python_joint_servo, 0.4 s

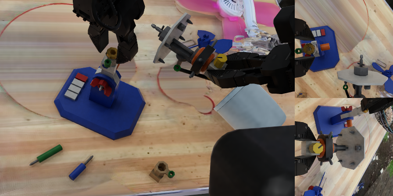R joints -17 -61 7 -133 -79 69 -4, 444 -171 180, 48 49 -73, 71 -70 0, 30. L joints 59 155 64 -84 141 65 25, 477 51 207, 13 -13 -98, -67 -75 1, 36. Camera 4 201 850, 48 -26 -84, -16 -96 21
right.servo_j([-0.305, -1.067, 0.123, -2.327, -1.377, 1.210, -0.069])
right.gripper.move(0.030)
left.servo_j([1.038, 2.705, 1.111, -1.471, 2.458, 1.137, 0.438])
left.gripper.move(0.036)

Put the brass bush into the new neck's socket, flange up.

right.gripper.move(0.018)
left.servo_j([1.012, 2.695, 1.113, -1.479, 2.482, 1.152, 0.447])
left.gripper.move(0.038)
